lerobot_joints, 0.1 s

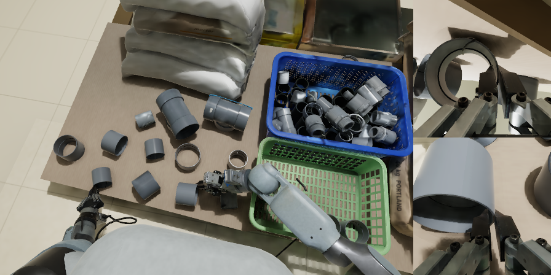R joints -44 53 -28 99 5 -17 -48, 284 68 42, -8 74 -67, 99 11 0, 7. L joints 127 -49 -30 -109 118 27 24, 212 453 30, 77 31 -56, -49 85 -21, 5. Camera 107 -6 1026, 36 7 -93, 18 -98 0
{"right_j1.pos": -43.7, "right_j2.pos": 52.9, "right_j3.pos": -27.5, "right_j4.pos": 98.7, "right_j5.pos": 4.6, "right_j6.pos": -17.4, "right_j7.pos": -48.2, "right_grip.pos": 7, "left_j1.pos": 127.3, "left_j2.pos": -48.8, "left_j3.pos": -30.1, "left_j4.pos": -109.5, "left_j5.pos": 118.0, "left_j6.pos": 26.9, "left_j7.pos": 23.8, "left_grip.pos": 5}

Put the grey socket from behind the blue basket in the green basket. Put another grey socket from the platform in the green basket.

{"right_j1.pos": -43.4, "right_j2.pos": 52.3, "right_j3.pos": -27.0, "right_j4.pos": 100.5, "right_j5.pos": 5.2, "right_j6.pos": -18.9, "right_j7.pos": -48.6, "right_grip.pos": 0, "left_j1.pos": 129.7, "left_j2.pos": -48.2, "left_j3.pos": -32.1, "left_j4.pos": -112.1, "left_j5.pos": 117.3, "left_j6.pos": 26.2, "left_j7.pos": 24.4, "left_grip.pos": 0}
